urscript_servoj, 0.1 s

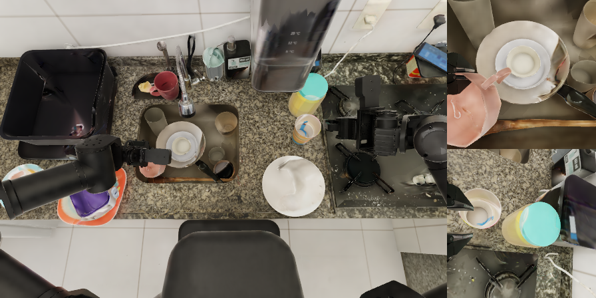R joints -35 -65 28 -105 -117 64 -44, 486 -304 315, 49 19 -85, 16 -98 -13, 29. L joints 93 117 57 -112 20 35 -23, 447 284 141, 33 -14 -93, -94 6 -34, 2. Camera 150 -1 1048, 33 3 -94, 1 -100 -2
servoj([-0.6063, -1.1372, 0.4922, -1.8370, -2.0475, 1.1157, -0.7632]) # right
rq_move(185) # right
servoj([1.6285, 2.0342, 0.9870, -1.9571, 0.3407, 0.6068, -0.4045]) # left
rq_move(250) # left

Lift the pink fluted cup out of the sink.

rq_move(183) # right
servoj([1.6129, 2.0373, 0.9854, -1.9616, 0.3220, 0.6033, -0.4372]) # left
rq_move(255) # left
